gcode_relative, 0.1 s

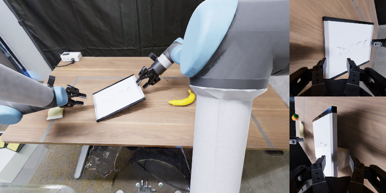R 610 54 89, -26 70 -67, 23 -63 -74, 50. L 495 358 85, 28 -76 -59, 21 -55 81, 43. Camera 27 18 616, 68 2 -73, 2 -100 -1

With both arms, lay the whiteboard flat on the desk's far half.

T1 G91 G1 X-0.6 Y1.0 Z-4.7 A0.0 B0.0 C0.1 S45.9
